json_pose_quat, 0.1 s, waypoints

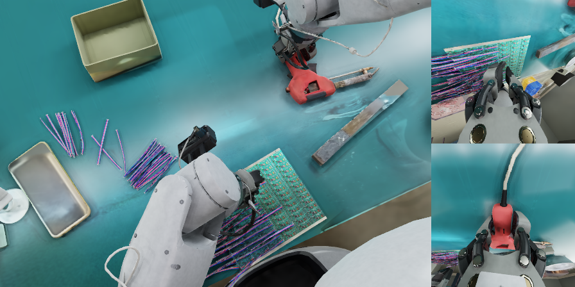R 501 -189 16, 9 0 -100, -2 -100 0, 40. L 279 27 62, 3 -43 -90, 8 -90 43, 0. Camera 175 149 850, 25 -12 -96, -44 -90 0
{"right": {"position": [0.501, -0.189, 0.016], "rotation": [0.001, 0.999, -0.010, 0.043], "gripper": 0.040}, "left": {"position": [0.279, 0.027, 0.062], "rotation": [0.218, 0.975, 0.043, 0.008], "gripper": 0.000}}

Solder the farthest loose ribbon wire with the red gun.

{"right": {"position": [0.501, -0.184, 0.047], "rotation": [-0.001, 0.999, -0.013, 0.047], "gripper": 0.000}, "left": {"position": [0.279, 0.027, 0.056], "rotation": [0.217, 0.975, 0.042, 0.008]}}
